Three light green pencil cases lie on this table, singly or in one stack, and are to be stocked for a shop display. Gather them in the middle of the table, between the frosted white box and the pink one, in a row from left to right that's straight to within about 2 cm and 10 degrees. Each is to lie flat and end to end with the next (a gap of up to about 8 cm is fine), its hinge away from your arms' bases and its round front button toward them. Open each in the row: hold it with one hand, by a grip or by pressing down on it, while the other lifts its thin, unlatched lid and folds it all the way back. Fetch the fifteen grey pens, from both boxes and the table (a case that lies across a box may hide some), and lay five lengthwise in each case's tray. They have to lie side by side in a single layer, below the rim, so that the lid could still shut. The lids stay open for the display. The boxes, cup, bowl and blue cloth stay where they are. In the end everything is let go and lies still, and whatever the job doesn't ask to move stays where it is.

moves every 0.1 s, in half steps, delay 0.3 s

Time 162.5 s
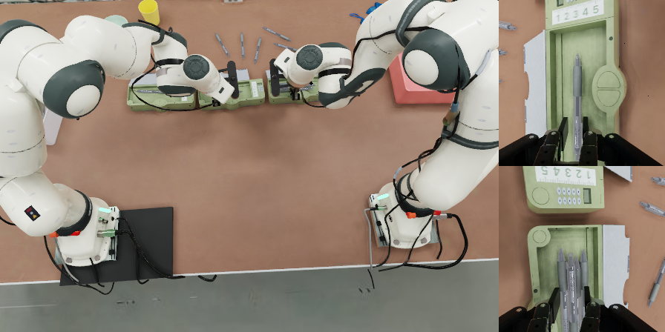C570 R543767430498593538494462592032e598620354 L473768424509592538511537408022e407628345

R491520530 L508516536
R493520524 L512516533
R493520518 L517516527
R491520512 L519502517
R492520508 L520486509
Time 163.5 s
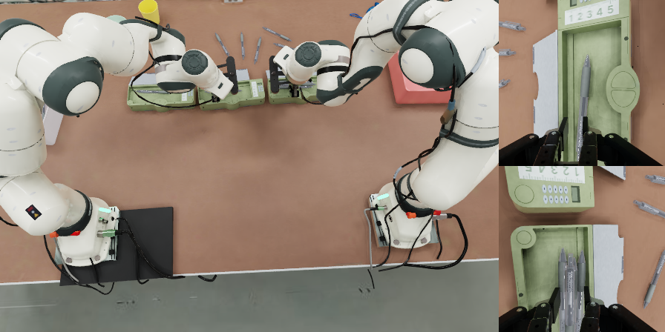C570 R542767433498593538494462592032e599621356 L474765428510592538511537408021e405628346

R504422532480506501500 L496484580503536518508
R509440561472512503500 L500502584503540518508
R508464580468516504500 L506514584503538518500
R502486578472516507500 L511524571501532516500
R492510582470516507500 L517528569501532516500
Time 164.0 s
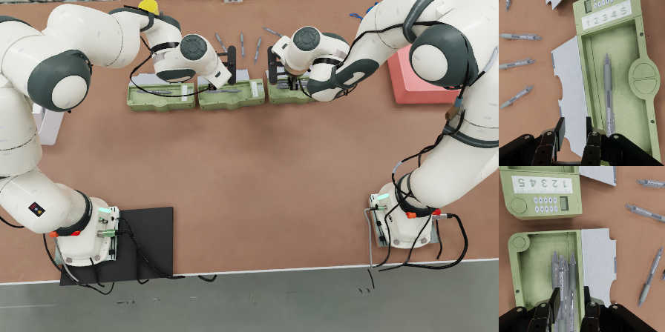C570 R542759437499596529497471596032e602620357 L472756437508591541492541409030e402627347

R484528583468518506500 L519528569501534516500
R478532577468516506500 L517524565501530514500
R476532587478518507500 L515522565501528514500
R475532595486520507500 L513520565503528514500
R477530599490522506500 L515520565503530514500
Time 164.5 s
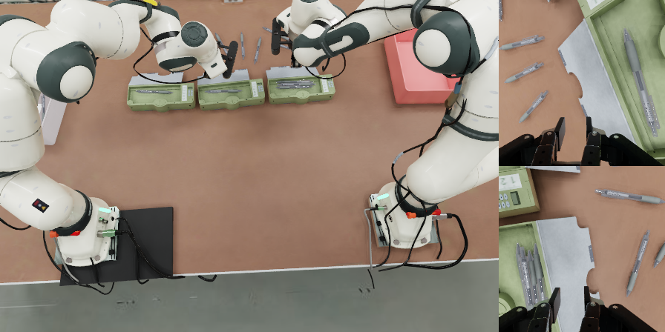C570 R545757451500599511509489599032e606625365 L471758449507591541468541415030e401632354

R478522575492518506500 L514520551502522510500
R482522579496520504500 L513522559501526514500
R484522583498522504500 L513522571503532516500
R487518569498520504500 L513520565503530514500
R486526571498520504500 L512524575503534516500
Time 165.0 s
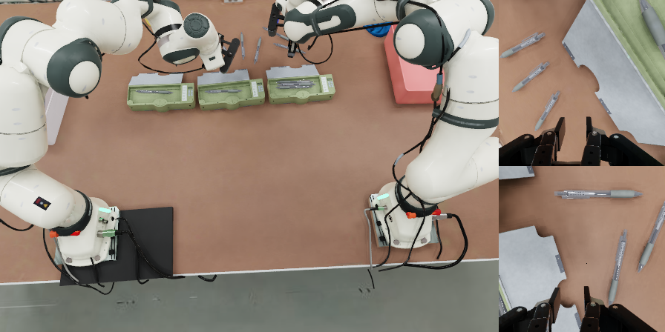C570 R543762467499600505520495598032e604637377 L471759459506590542452540422030e401637359

R486532571498520504500 L512526583503538520500
R487538567498520502500 L511528593505544522500
R485544563498518502500 L513530601505546524500
R483540551500516502500 L515534601505544522500
R482534541500512502500 L515538593505540522500
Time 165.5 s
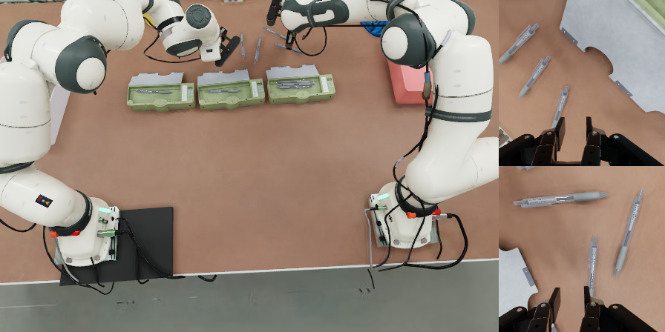C570 R544765478498600504528496596032e602647382 L471760469505590543434535433030e400644364

R485524529500510502500 L516536577503534516500
R485512519500508502500 L517540561503526512500
R487504513500508500500 L518540547502520510500
R490500509500508500500 L514540539502514508500
R490500507500506500500 L514536533502512506500
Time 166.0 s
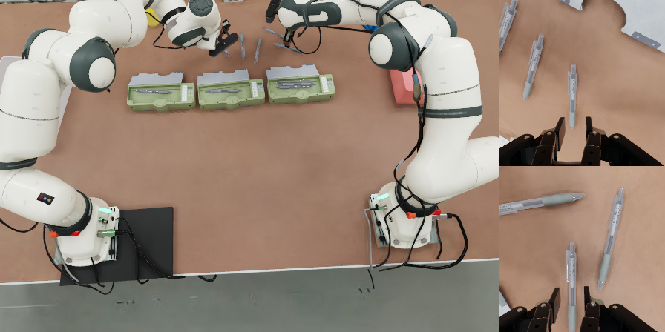C570 R543772485498600504534497594032e600657387 L470763484503590544416527452030e400655371

R492502506500506500500 L515532527502510506500
R492504506500506500500 L513530525502510504500
R494504504500506500500 L513528523502510504500
R494504504500506502500 L511528521502510504500
R492502504500506502500 L511528519502508504500
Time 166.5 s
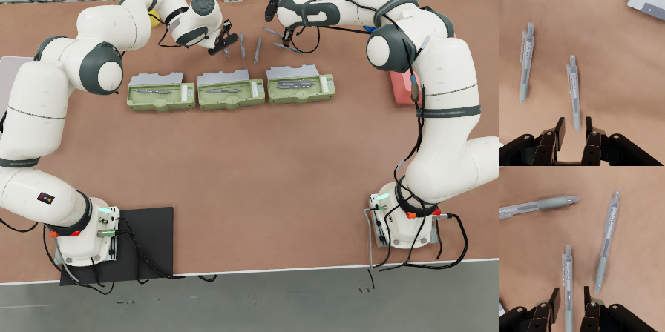C570 R543772487498600504535496594032e600659387 L471767489503589545412524459030e401664374

R492502504 L511524515500508504500
R494502504 L511520511500506504500
R494502504 L512516507
R496502502 L512514505
L510514504
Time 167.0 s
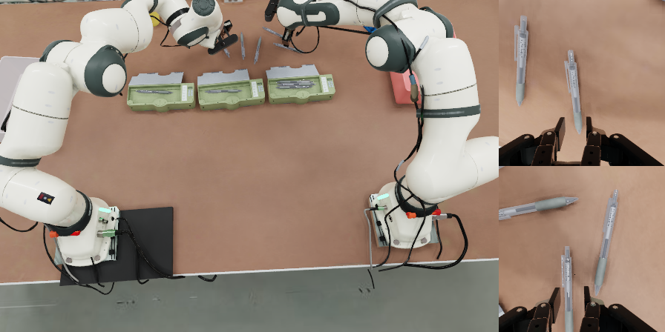C570 R542772487498600504536497593032e599660387 L471769492503589545411522461030e401667375

L510516502
L510514502
L508512502
L506506502
hold
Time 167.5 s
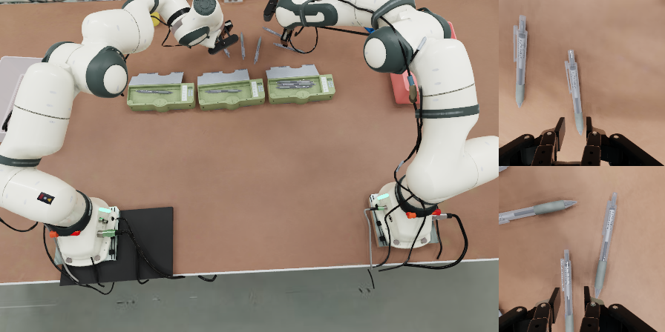C570 R542772487498600505537497593032e599660387 L472770492503589545410522462030e401669375

L502496500
L498494500
L498496500
L496498498
L496498498
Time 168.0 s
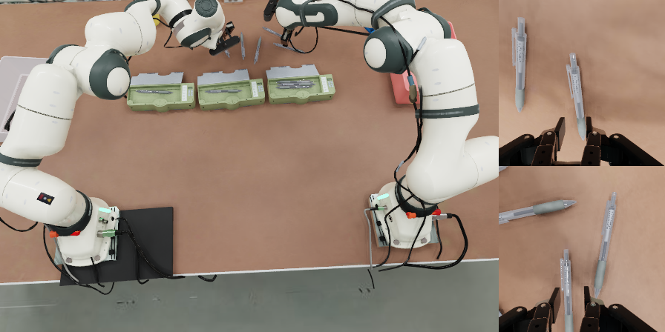C570 R542772487498600505537497593032e599660387 L473771492503589545410522463030e402671375

L496498498
L496498498
L496498498
L496498498
L496498498
L496498498
L496498498
L496498498
L496500498
L498500496
L498500496
L500500496
L500500496
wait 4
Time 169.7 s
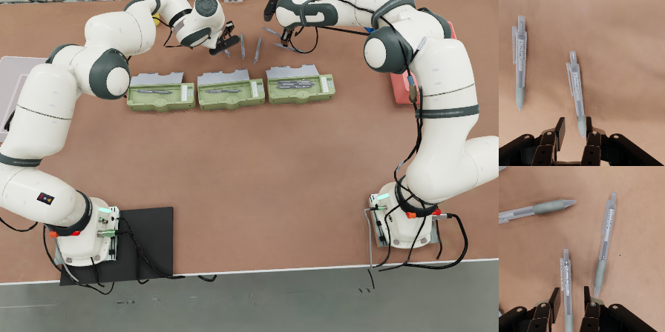C570 R542772487498600505537497593032e599660387 L473771492503589545410521463030e402671375

hold
L496502506
L492506510
L493510512
L497514512
L501520512
L506526510
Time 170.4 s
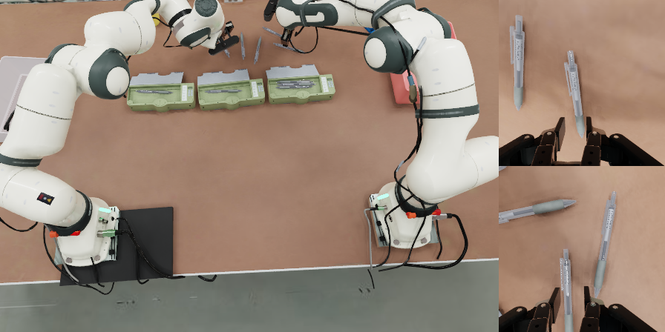C570 R542772487498600505537497593032e599660388 L471771493502589545410521463030e402671375

L507528510
L509526512
L509524514
L511520517
L511518519
